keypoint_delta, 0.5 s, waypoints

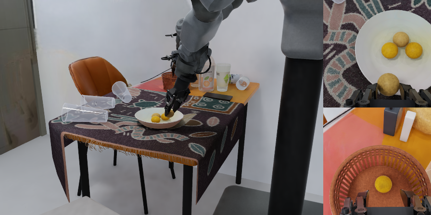R 94 415 1847, -10 87 47, 98 0 20, 54. L 32 417 1196, -29 90 32, 72 -1 69, 38. Camera 493, 0 31 95, 100 0 0

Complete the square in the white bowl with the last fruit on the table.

R500500500496500499505500501 L494533555495499496506499507
